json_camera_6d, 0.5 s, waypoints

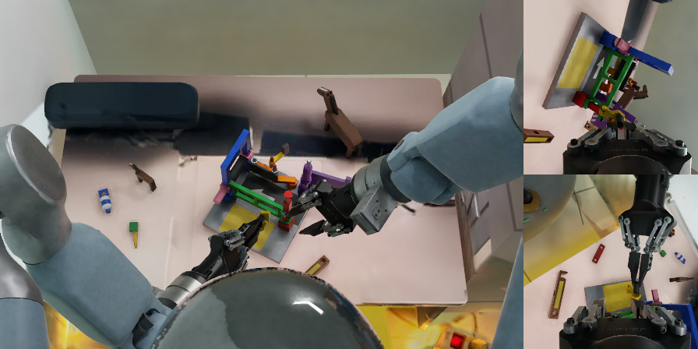R 59 82 1126, -56 31 77, -67 -72 -19, 37. L -7 86 1155, 52 -51 69, -19 -85 -49, 10. Camera 1215, 0 -43 -90
{"right": {"position": [0.059, 0.082, 1.126], "rotation": [-0.496, 0.620, -0.608, -0.666, -0.721, -0.192], "gripper": 0.037}, "left": {"position": [-0.007, 0.086, 1.155], "rotation": [-0.835, -0.120, 0.538, -0.192, -0.851, -0.489], "gripper": 0.010}}

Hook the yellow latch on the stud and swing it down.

{"right": {"position": [0.059, 0.082, 1.126], "rotation": [-0.496, 0.621, -0.607, -0.666, -0.721, -0.193], "gripper": 0.038}, "left": {"position": [0.007, 0.098, 1.151], "rotation": [-0.786, -0.288, 0.547, -0.086, -0.825, -0.559], "gripper": 0.000}}
